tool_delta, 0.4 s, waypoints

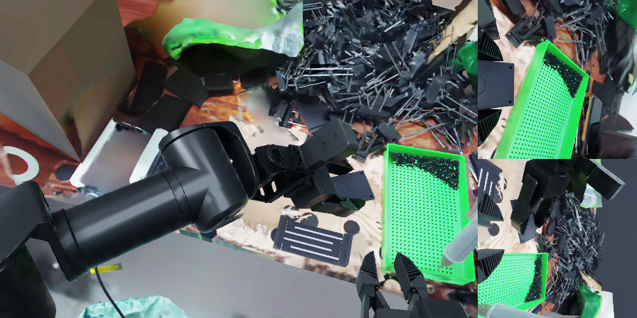R 207 630 175, 6 43 90, 100 0 -7, 33. L 199 718 336, 75 63 19, 23 1 -97, 57. Camera 770, 0 88 48, 100 0 0

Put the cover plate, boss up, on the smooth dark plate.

R500500500500500500501 L496457495511500490487
